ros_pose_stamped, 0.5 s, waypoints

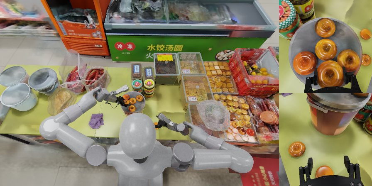R 318 -117 134, 44 69 -57, 88 -44 15, 70. L 433 136 226, 24 -54 -81, -86 -50 7, 52. Camera -121 -10 1284, 52 3 -85, 4 -100 -1
right_pose: {position: {x: 0.3183, y: -0.1173, z: 0.1344}, orientation: {x: -0.736, y: -0.494, z: -0.424, w: 0.184}}
right_gripper: {position: 0.0702}
left_pose: {position: {x: 0.4333, y: 0.1361, z: 0.2263}, orientation: {x: 0.830, y: -0.465, z: 0.249, w: 0.183}}
left_gripper: {position: 0.0524}

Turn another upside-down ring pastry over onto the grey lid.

right_pose: {position: {x: 0.3186, y: -0.1189, z: 0.1282}, orientation: {x: -0.742, y: -0.498, z: -0.410, w: 0.183}}
right_gripper: {position: 0.0706}
left_pose: {position: {x: 0.4332, y: 0.1398, z: 0.2215}, orientation: {x: 0.826, y: -0.476, z: 0.256, w: 0.163}}
left_gripper: {position: 0.0118}
